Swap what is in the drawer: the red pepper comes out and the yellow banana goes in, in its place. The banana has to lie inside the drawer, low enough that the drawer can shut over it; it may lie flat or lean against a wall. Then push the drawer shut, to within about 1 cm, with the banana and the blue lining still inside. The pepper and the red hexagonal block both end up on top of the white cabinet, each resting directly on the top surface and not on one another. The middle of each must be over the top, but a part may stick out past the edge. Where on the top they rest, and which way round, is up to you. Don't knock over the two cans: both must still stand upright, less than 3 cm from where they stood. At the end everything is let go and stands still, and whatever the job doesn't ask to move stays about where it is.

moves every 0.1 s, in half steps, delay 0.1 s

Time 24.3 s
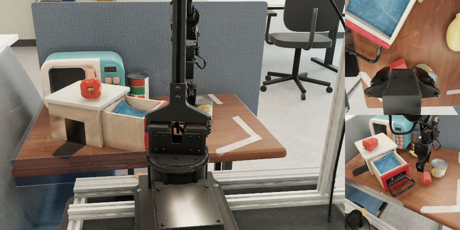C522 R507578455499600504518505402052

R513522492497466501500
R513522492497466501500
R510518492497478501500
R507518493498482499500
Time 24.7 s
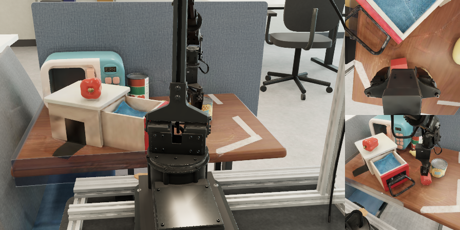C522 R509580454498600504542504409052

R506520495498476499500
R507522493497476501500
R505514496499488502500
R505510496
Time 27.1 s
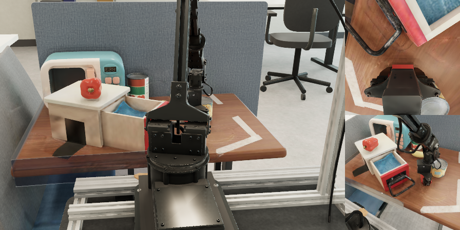C522 R512594453499600503555503417041

R499500502500500500487
R498500499500500500487
R499500502500500500487
R499482502
R499464502
R499436504
R501414506
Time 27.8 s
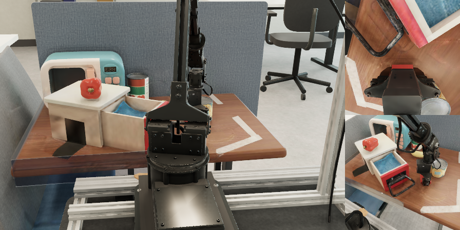C522 R512591452498600500555501417040

R502412511507500497490
R503424509507500497490
R501456506
R501478506
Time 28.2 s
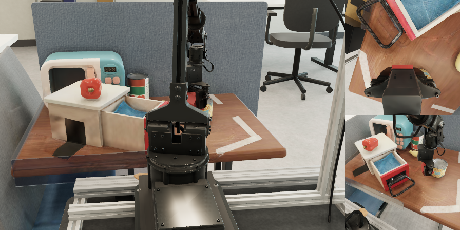C522 R512578453498600501556502417040

R501490503
R501492503
R501492503
R501490503
R499494502
hold
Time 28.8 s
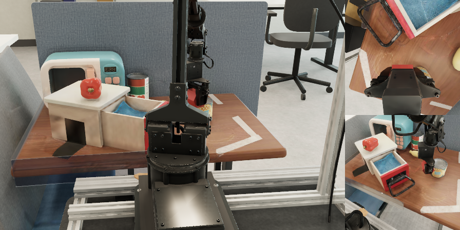C522 R512576453499600502556503417040

hold
hold
R493482503
R486468503499500502490
R463462508
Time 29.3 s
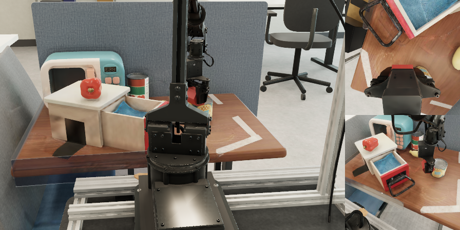C522 R512574453499600501555502417040

R440464509
R440472509
R439480511
R430484513
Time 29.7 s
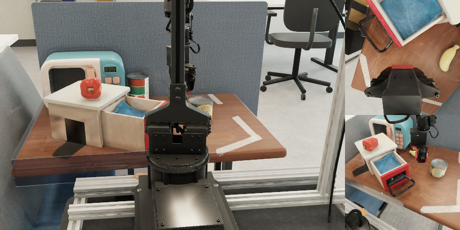C522 R503568455499600502555502416040

R420486513
R420490510
R420492510
R420494510
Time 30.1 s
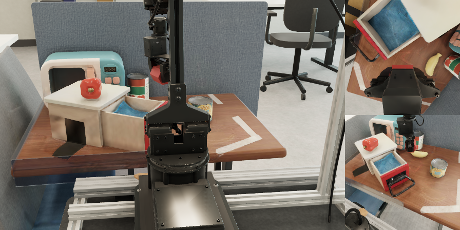C522 R490563458500600505555504416040

R420496510
R420496510
R418496509
R419496507
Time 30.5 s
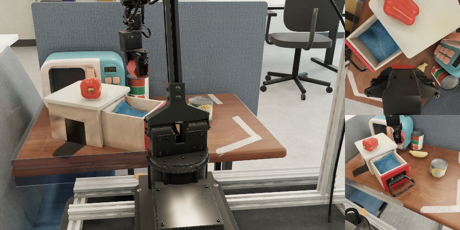C522 R475560460499600505555505416040

R418498509
R419498507
R418506506
R419510507
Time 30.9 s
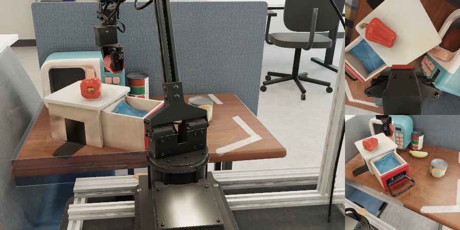C522 R462558462499600505555505416040

R428514506
R456512501
R467522499
R470528498
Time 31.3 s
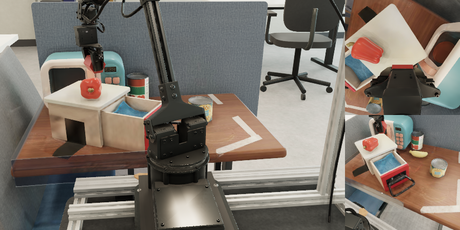C522 R450559464498600505555505417040

R467532499
R471526499
R478520500
R487520498
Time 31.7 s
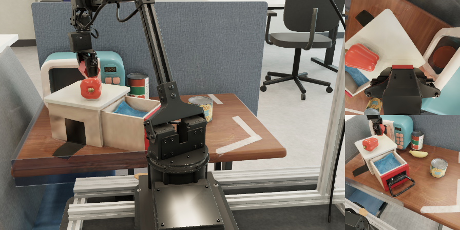C522 R446562465499600503556503417040

R491522496
R491524496
R489524495
R489526495
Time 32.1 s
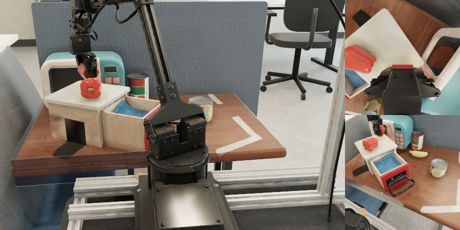C522 R446564465499600504555504417040

R492522494
R492516494497498501515
R493512495497498501515
R493512495497500501511
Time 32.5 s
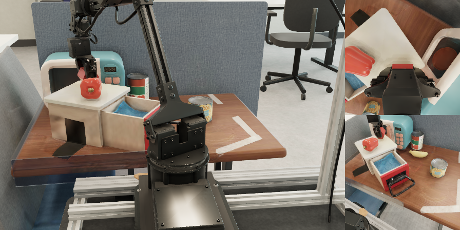C522 R445566465499600504556504417047

R492512494
R493512495
R495510497
R497506498
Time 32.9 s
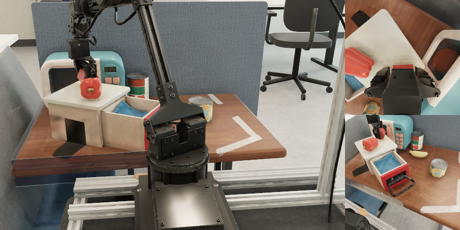C522 R445566465499600504556504417052

R498504499
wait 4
R503480499
R503462499
R511436508
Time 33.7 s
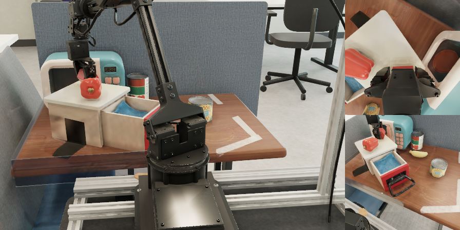C522 R444567465499600503556503417053

R521416515504504501500
R545434526504510501500
R563456536503516502500
R562476533502516501500
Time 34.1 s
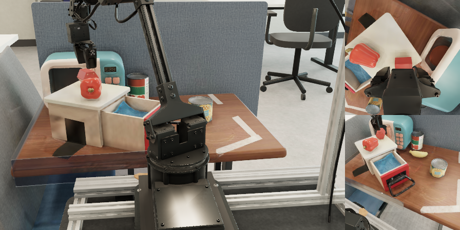C522 R447556466499600502554502416053

R562488533503516499500
R565498533503516499500
R574500537503518499500
R558500528500512500500
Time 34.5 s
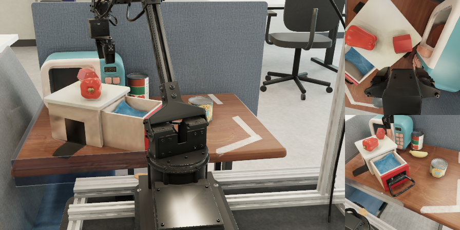C522 R458555472499600502543502410053

R557502527500512500500
R562502533503514499500
R571508537501516498500
R557506527500512500500
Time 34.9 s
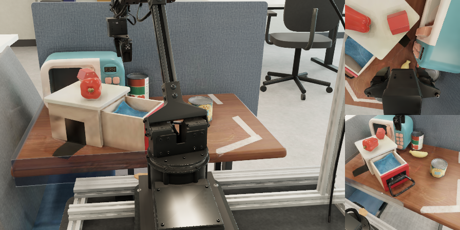C522 R468556477499600503535503406053

R551518525500512500500
R554530528501512498500
R552536527501512498500
R545550519500510500500
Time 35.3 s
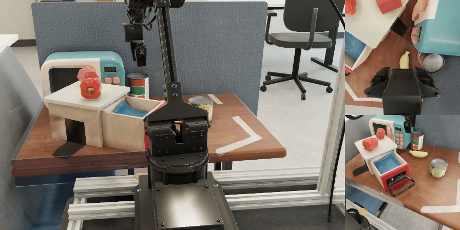C522 R477561482499600503527503404053

R531562512
R521568505498502499500
R516540501
R513534502
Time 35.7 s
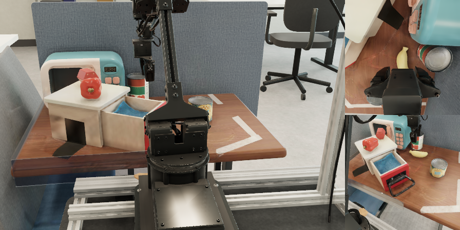C522 R481572485499600504523504403053

R512534504
R512538501
R512532501
R510524500
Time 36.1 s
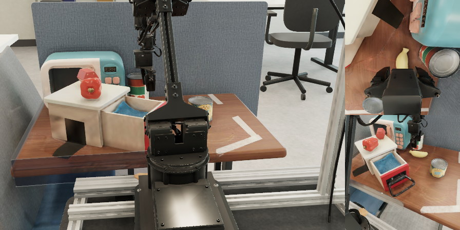C522 R481578485499600504523504403053

R509518501
R510516502
R510514502
R512514501
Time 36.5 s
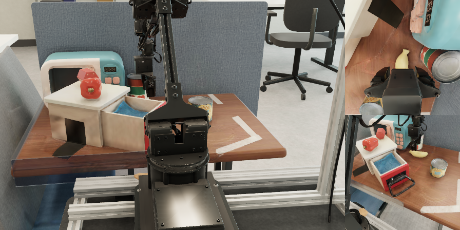C522 R481582486500600504523504403053

R512514501
R509512501
R509508501
R509502501
